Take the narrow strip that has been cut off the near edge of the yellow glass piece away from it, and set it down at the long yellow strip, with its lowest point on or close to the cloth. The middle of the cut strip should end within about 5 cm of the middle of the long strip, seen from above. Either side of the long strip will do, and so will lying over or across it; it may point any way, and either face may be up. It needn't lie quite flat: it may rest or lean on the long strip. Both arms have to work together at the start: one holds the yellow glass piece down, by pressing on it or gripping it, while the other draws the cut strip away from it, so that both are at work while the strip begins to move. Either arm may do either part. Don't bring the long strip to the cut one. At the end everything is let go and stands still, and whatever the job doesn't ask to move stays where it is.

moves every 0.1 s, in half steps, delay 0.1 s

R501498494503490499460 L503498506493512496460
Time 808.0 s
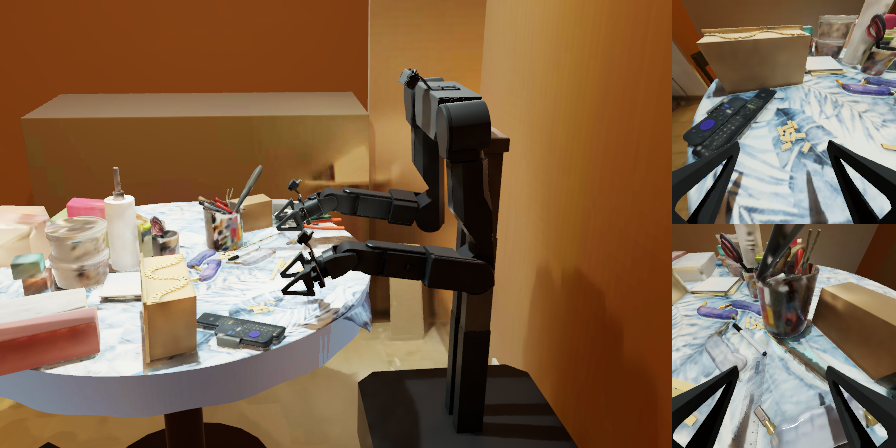C520 R455680751408539489489501599099e573675775 L467679638408538491491502600100e588674640

R506496485505476499460 L509502517483526490460
R509494489508472498460 L511496513477532491460
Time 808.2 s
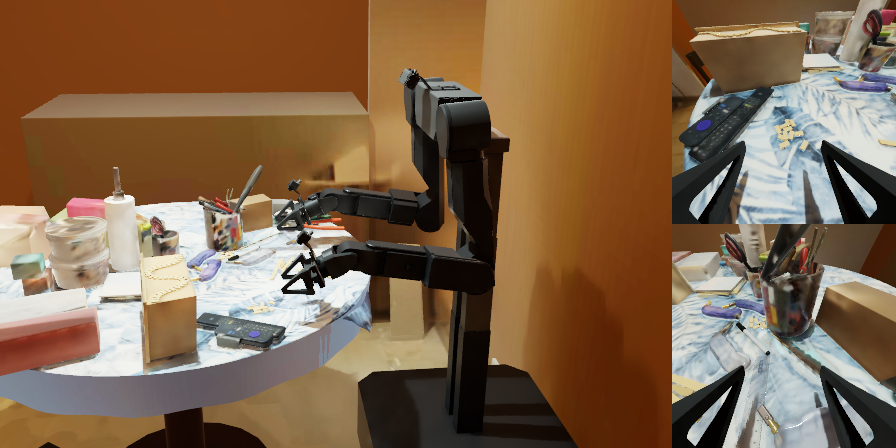C520 R456680749409539485484502599075e573674776 L467680640409540494496504600075e588674638

R508494495510472499460 L511490516476534493460
R509490480507468500460 L515490525477534491475
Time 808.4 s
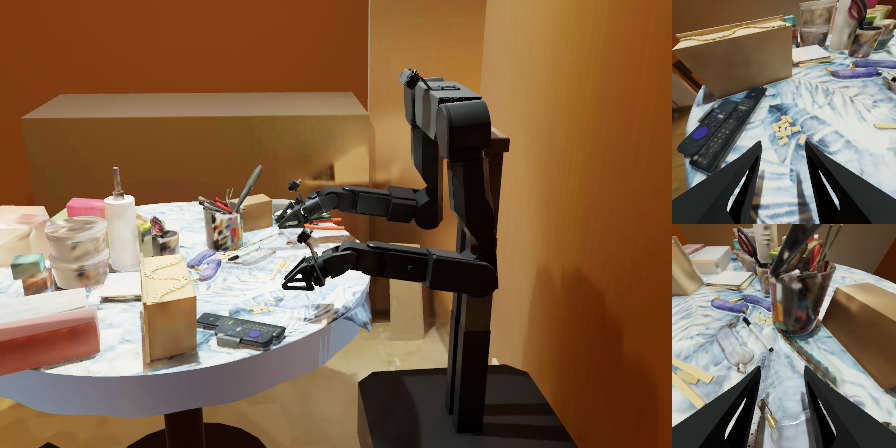C520 R457680749412541477475500597040e572673781 L468680641410543501507512599041e588672631

R512492477510468499468 L517490531477534491491
R507488476510468499488 L518488536477536491500
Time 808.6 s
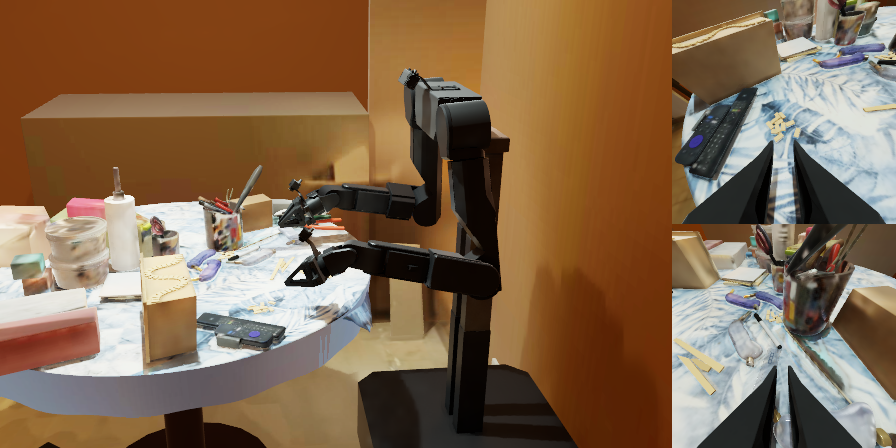C520 R458680747415543469465499594006e571671786 L470681643412548508519519596023e588670625

R507486472507468500500 L516486535477536491500
R509488473509470501500 L514480539475536495500
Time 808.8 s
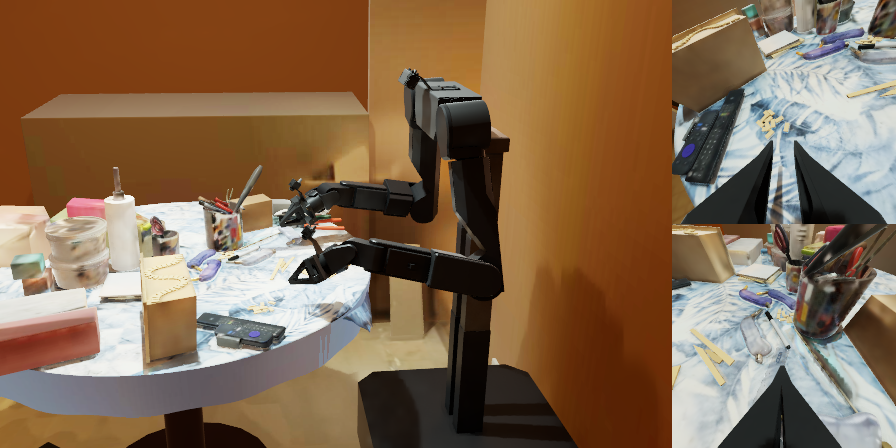C520 R459679744420544460454497589000e569670791 L473681647416553516532524592023e588668620

R514494469510470499500 L516478547477536496500
R515494463508468498500 L522482553478536494500
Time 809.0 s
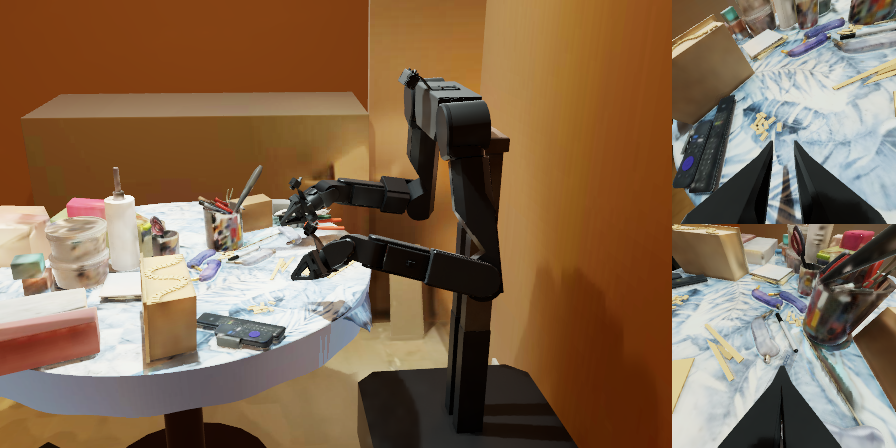C520 R461678740425546451443495582000e566668795 L475680652421558523547531583023e585666614

R515494463508468498500 L522484550478534494500
R514500464508468498500 L520484549478534494500
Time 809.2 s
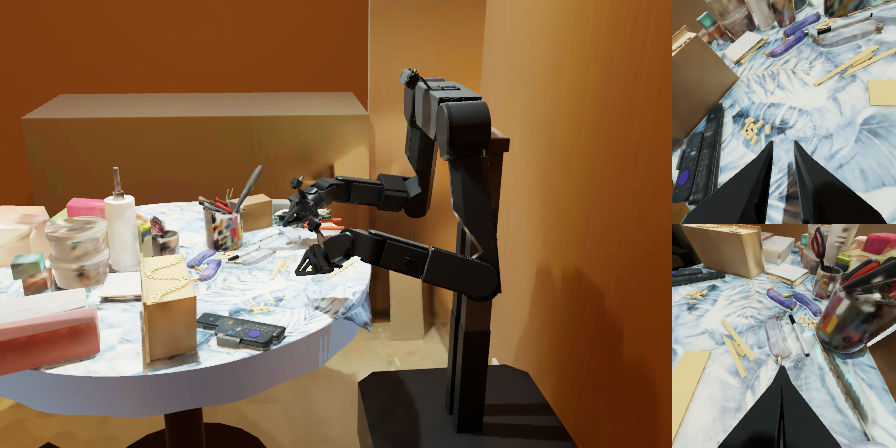C520 R462676736430546445436494577000e563667797 L477680656425561526555534577023e583665612

R517506464509468496500 L521486552478536494500
R516508465509470496500 L522488550478536494500
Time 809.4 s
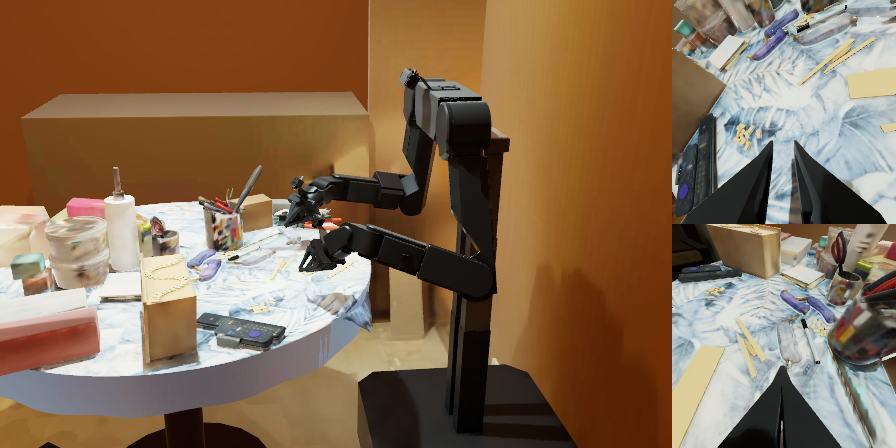C520 R464676731439549437426493567000e559665799 L480679662432567531567537564023e579663609

R514506464508470498500 L523490548476536493500
R516510465509470496500 L521492547476536493500
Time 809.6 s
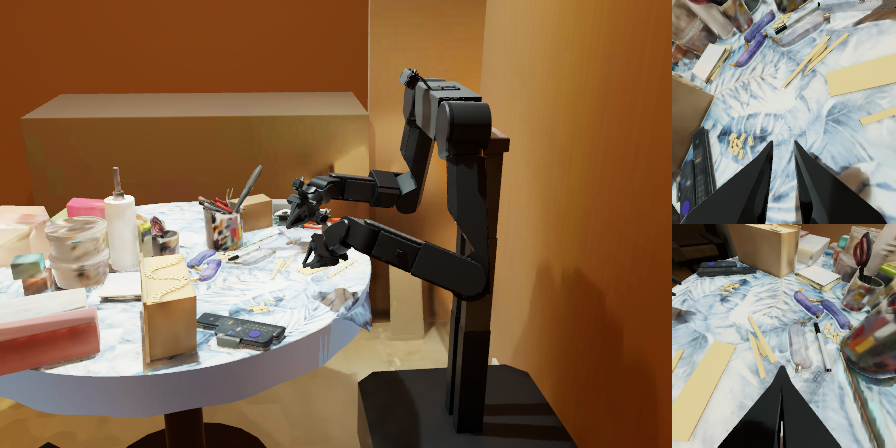C520 R465676728444549433421492560000e556664800 L483679666438571534574539556023e575662607

R516512465509470496500 L521492547478536494500
R515512467509470496500 L522496545477536496500
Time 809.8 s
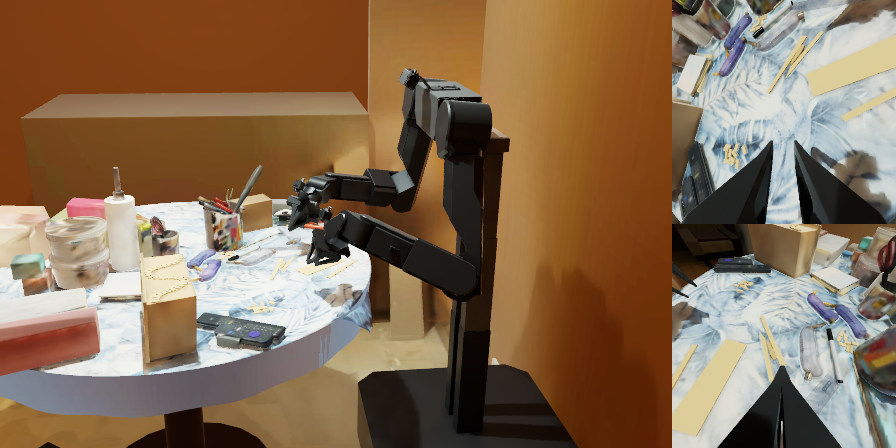C520 R467676723452551429415492551000e552663801 L485679671445575536581539543023e570661606

R517514468509470496500 L524498547478536494500
R516516470509470496500 L524500547478534494500
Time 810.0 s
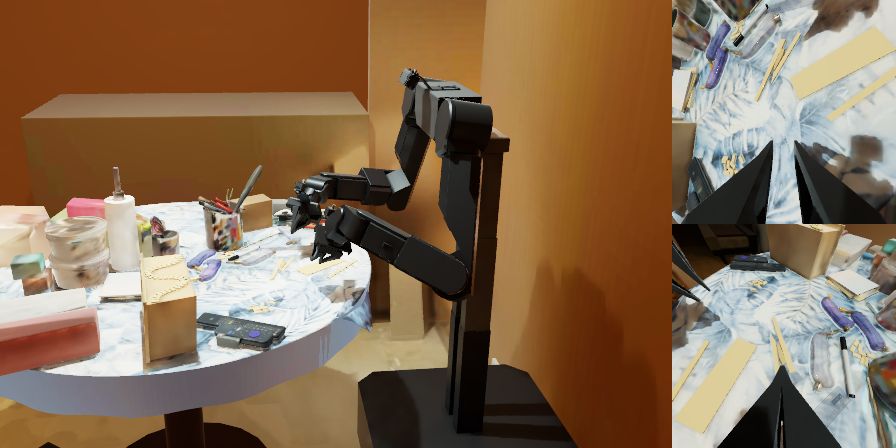C520 R469676719461553425409491541000e547662801 L488679675451580536587540529023e564660606

R516518470510470494500 L517502545478534494500
R515522471510472494500 L523508548480536491500
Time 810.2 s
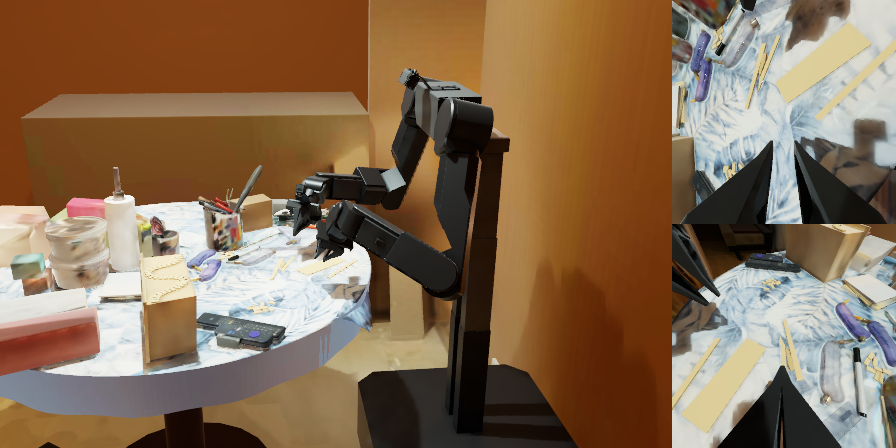C520 R472677714472556422404492528000e541660801 L492679680460585535591539512023e557658606

R513520470509472496500 L517512550479534492500
R516524470508470495500 L516520544476532490500
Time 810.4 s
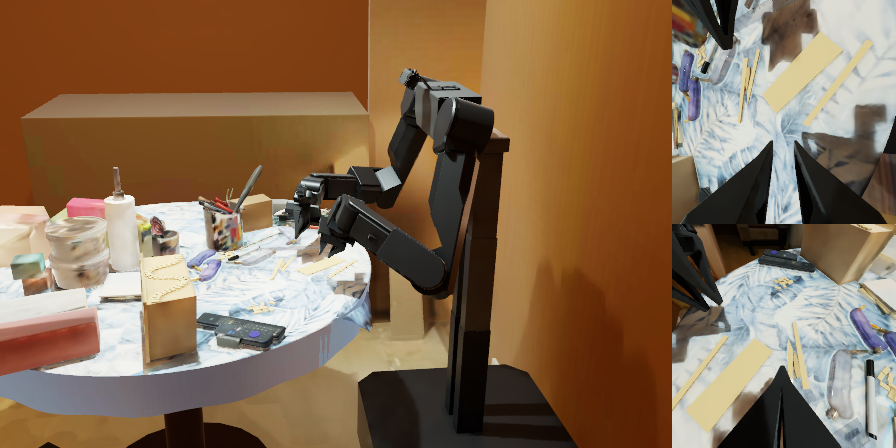C520 R473678712478557421402491520000e537659800 L494679684464587534593537501023e552658608

R515524467508470495500 L518522543477532488500e412466511
R512526472508472495500 L515522541477534491500e406456510
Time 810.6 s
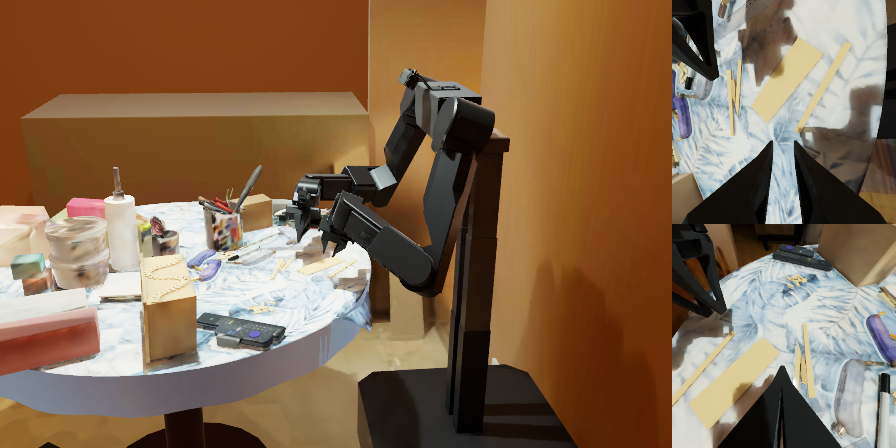C520 R474680710487560421401492509000e533657799 L496681689472591532594533488023e545656610

R515522467506470494500 L514526531472536493500
R508518482505482496500 L507522516482518494500
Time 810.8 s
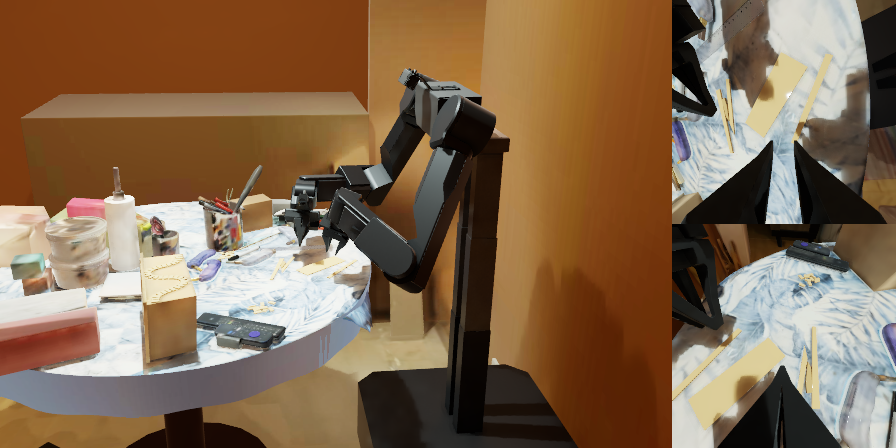C520 R476681707496562422400492499000e528656798 L498682693478594528592529474023e537653611

R504516486505482496500 L506520522485520494500e439462513
R511522486508474495500 L510522515480528491500e420444513
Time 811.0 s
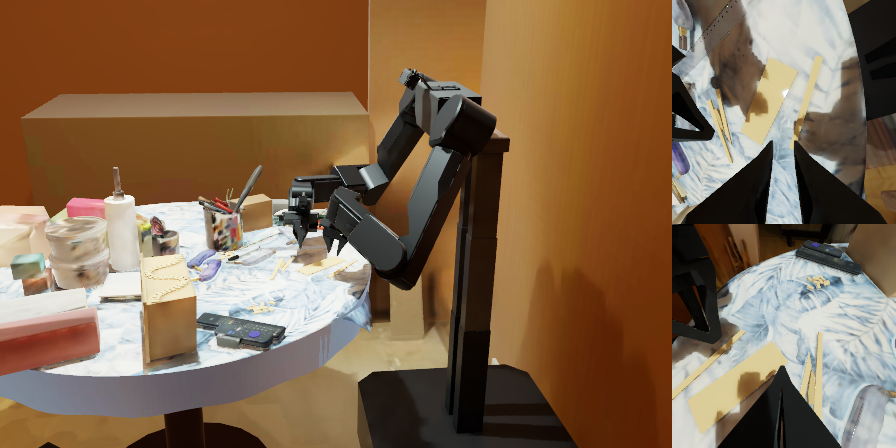C520 R476682705502563422401493492000e524655796 L500683697483595526590526466023e531650613

R502516485505484496500 L493514500480520498500
R501512487504486498500 L492518498483514497500
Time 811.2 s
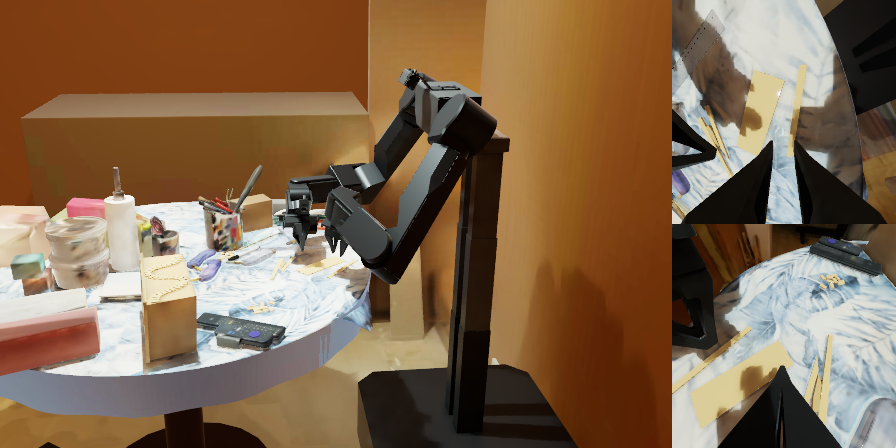C520 R477683703509564424402494484000e521653794 L501685698487597522587521456023e524646614

R509520493506482497500 L507522509483520493500e445460523
R503520490506482497500 L501520514484520495500e434448529
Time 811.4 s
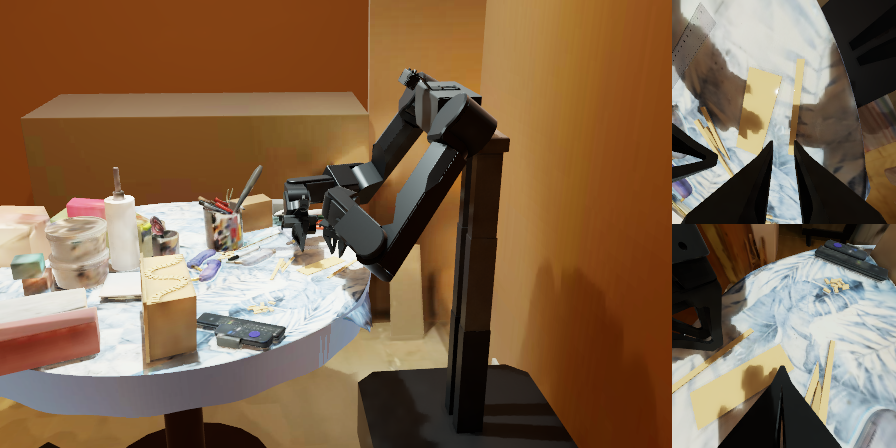C520 R478684702514564425403495478000e518653793 L502686698491598519585517450023e520643616

R499510490504490498500 L485508498486512504500
R502514497506488497500e465472496 L495512497486514496500
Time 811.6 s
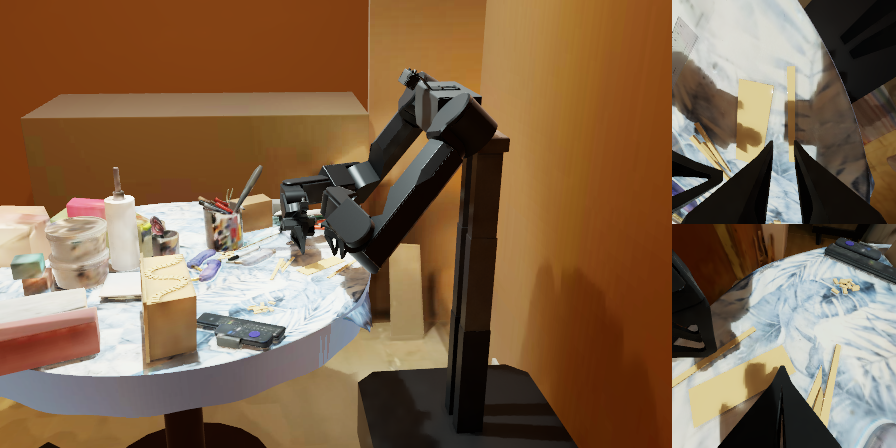C520 R478685701518565426404496473000e515651791 L502687700492599515581515444023e515639618

R508518498506478497500e454464491 L504518500480524491500e444448536
R500518504510482499500 L489512503483520497500e438438538
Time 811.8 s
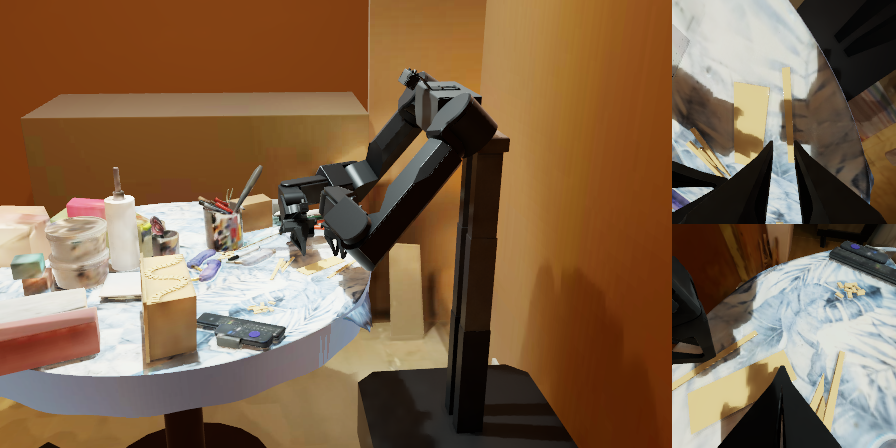C520 R479685699524564427406497467000e513649790 L504688700497599512578509438023e512636620

R495516504506488497500 L480508495483518501500
R507518500505482496500 L493518496481518496500
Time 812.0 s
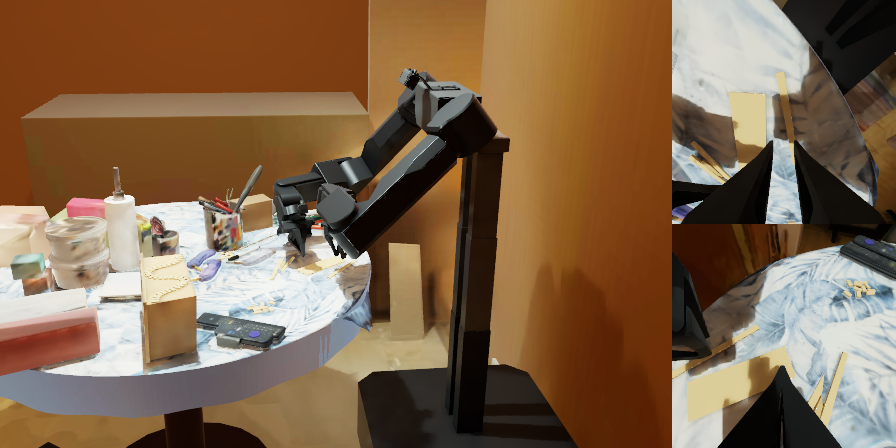C520 R479687701529566431408498460000e508647788 L503688701499600507573506431023e505630625

R504514493505486496500e462466489 L498520499483514497500e461456538
R499506495503494499500e469466501 L489508503492506502500e470460524
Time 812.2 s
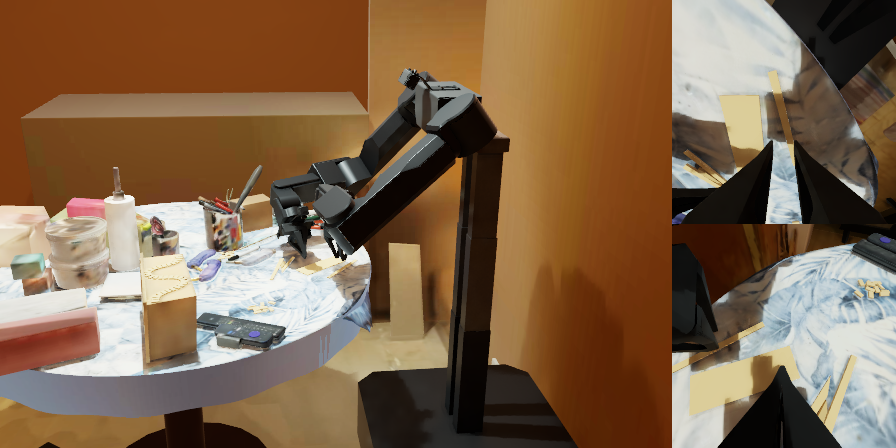C520 R480687699533565432410499456000e506645787 L505690702502600503569501428023e503628627

R497510512508496502500 L480500486492502505500
R499510518 L492504490
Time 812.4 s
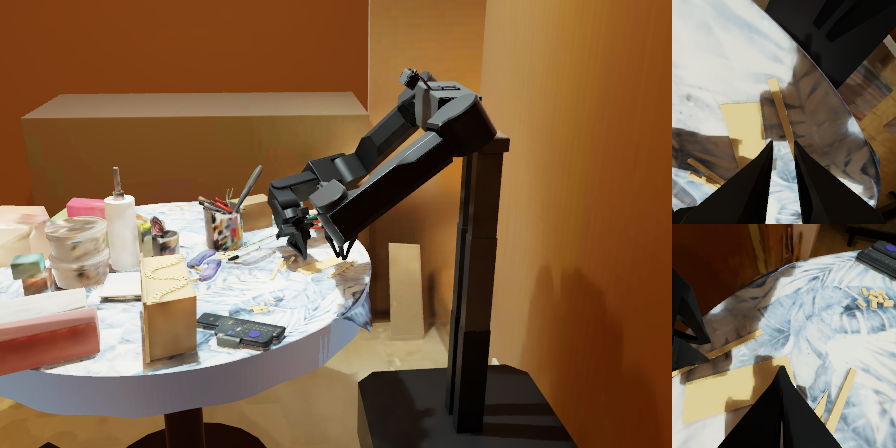C520 R479687697534566433412499453000e503642785 L505690703502600501567499426023e500624630

R498510515 L492506490
R501510514 L491506492
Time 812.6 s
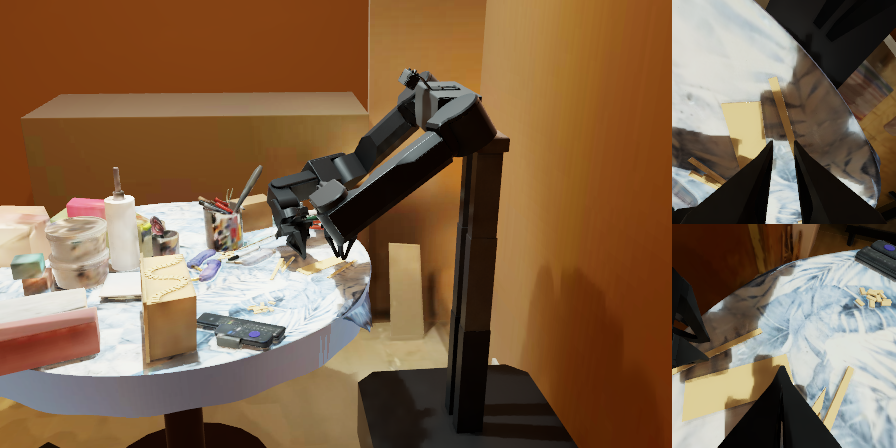C520 R479687697534567434412499453000e503642786 L505690703502600501567499426023e500624630

R498508511 L492504493
R500506507 L496502495
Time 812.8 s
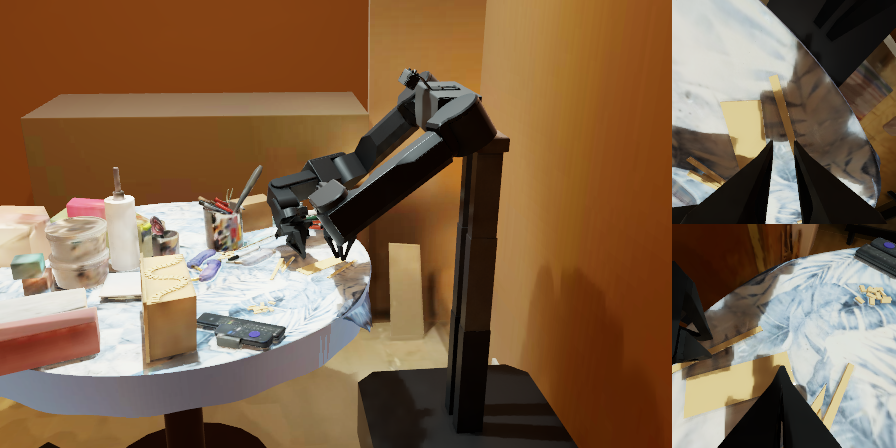C520 R479687698534567434411499454000e503642786 L504690702502600501567499426023e500624630

L497500498
hold
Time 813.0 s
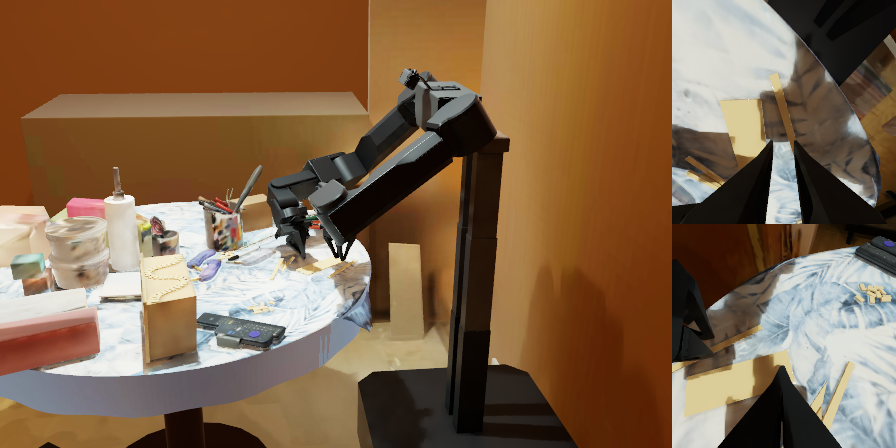C520 R479687699534567434411499454000e503642786 L504690702502600500568499426023e500624630

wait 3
R502504501502502501500 L502502497500490500500
R502508501502504501500 L503504495500482500500
R506510501 L511510493501478498500e500490488
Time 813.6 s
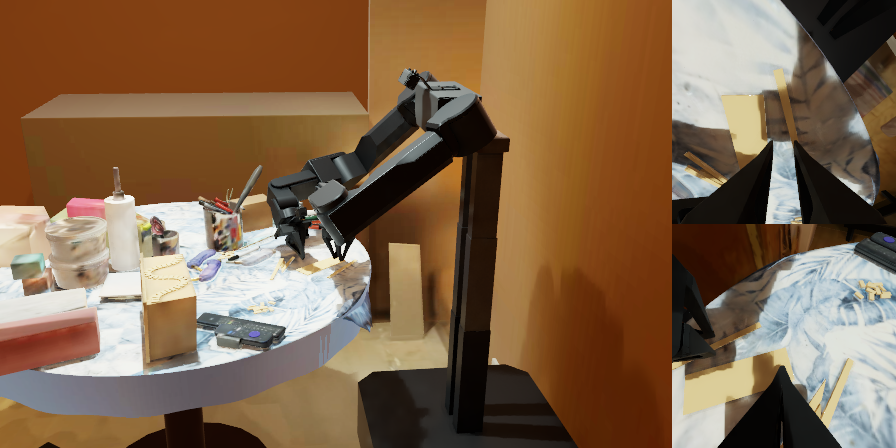C520 R478688699532568434411499455000e503642787 L502690702500600499571500430023e500624629

R510512499498504499500e495488513 L518512497501476498500e496488491
R506510497e492482514 L520508493498484499500
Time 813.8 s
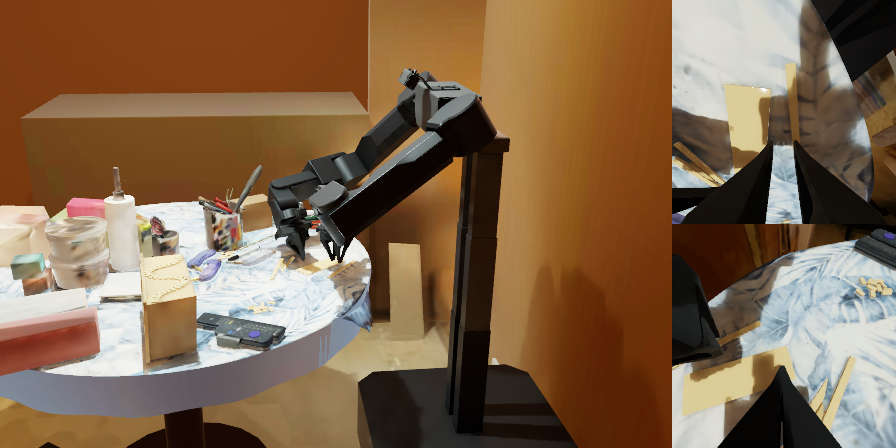C520 R478690698530567432409499459000e504642788 L502693701500600499580499440023e500623628

R510510506502500501500 L518502501503486499500
R500494493 L520506502504494498500
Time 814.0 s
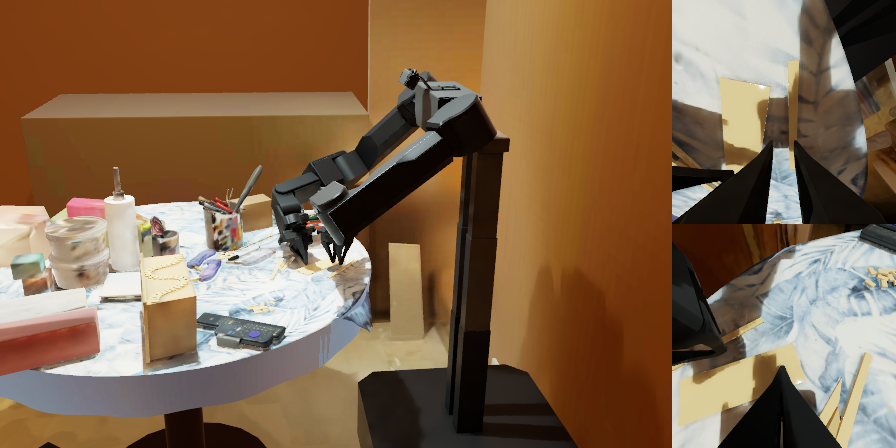C520 R480693700532567433409502459000e504641789 L501693700499600499584500446023e500623627

R501494491 L521508503e490482506
R501498494e490488501 L523508504e485476510
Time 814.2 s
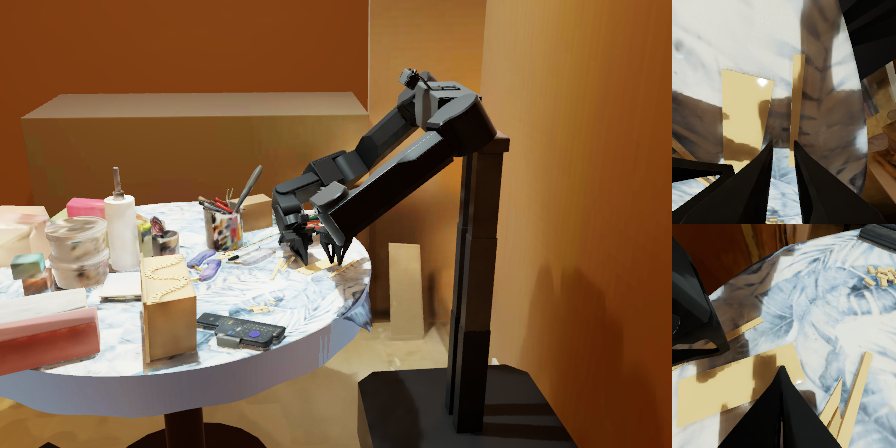C520 R480693700531567433409502459000e504641789 L502693700500600500585500448023e500622627

R501498494e488486500 L516506496497508501500
R503502499 L509498508
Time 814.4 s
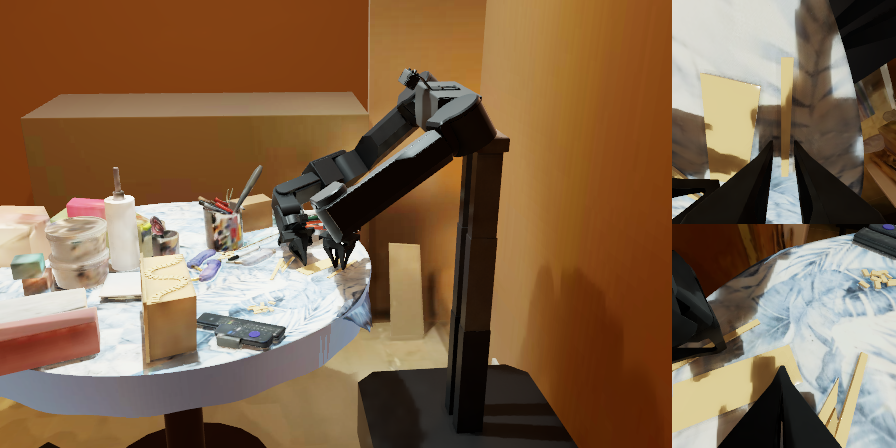C520 R480693700531566432408501460000e503640789 L503696699501600498585498447023e499621627

R499496495 L515500509
R500496493 L514502508e493488508
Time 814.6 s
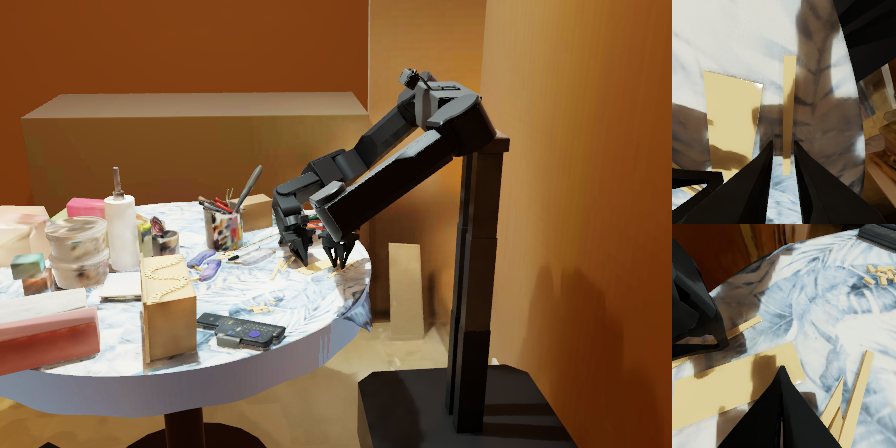C520 R480694700531567432409501459000e503640790 L503695699501600498585499447023e499620627

R500498493 L514502508e492488509
R500498493e489488496 L510500503
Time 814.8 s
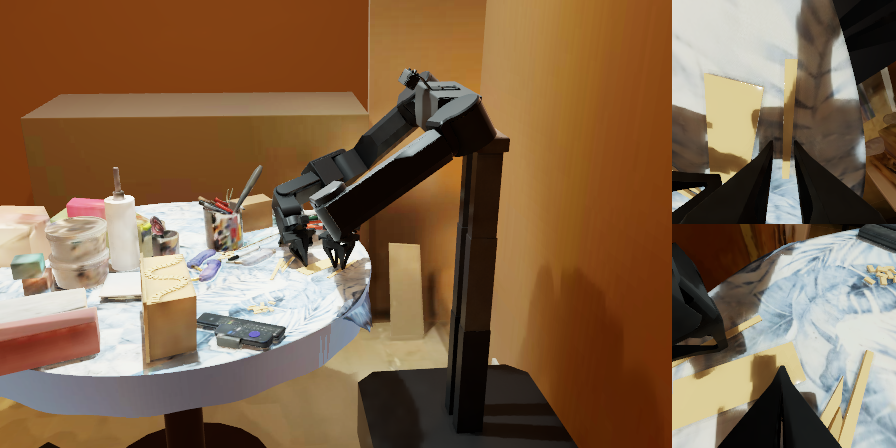C520 R480694700531567432409501459000e503640790 L503696699501600499585498448023e499620628

R500498493e488486497 L513498510
R498496499 L513500510
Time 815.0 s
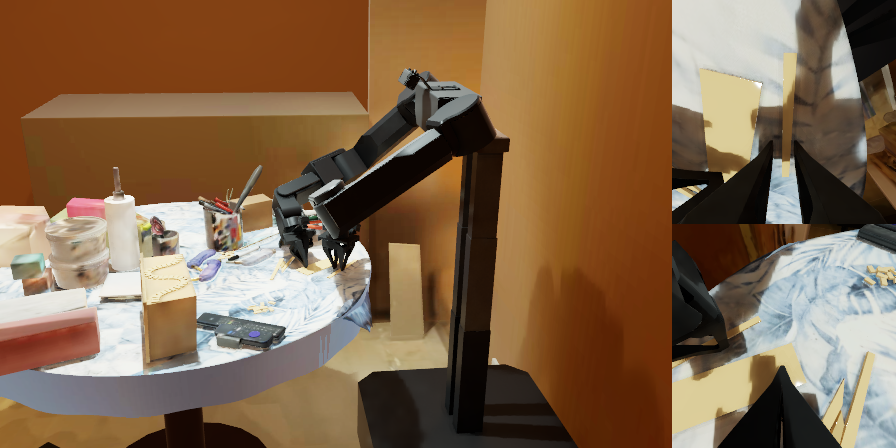C520 R480695700531567433409501459000e502639790 L503696698501600499585499448023e498619628

R495494497 L514500511
R498494496 L513500510e494492510
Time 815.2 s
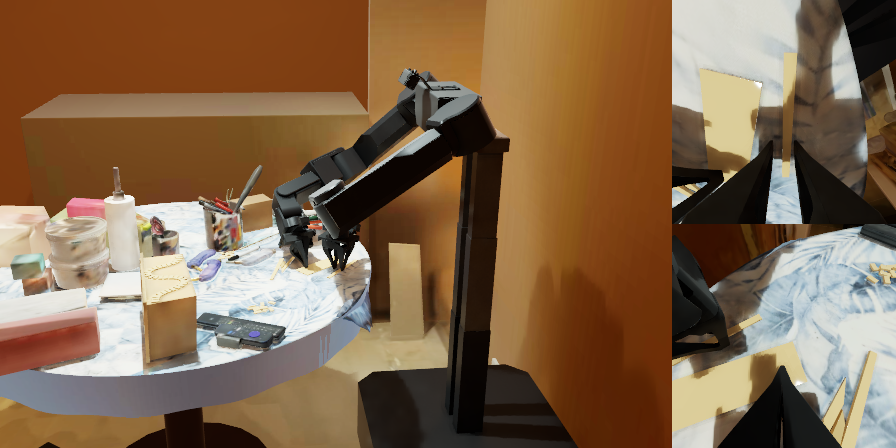C520 R480695700531567433409501459000e502638790 L503696698501600499585499448023e498619628

R499492495 L513500510e494492510
R498494496 L509496508
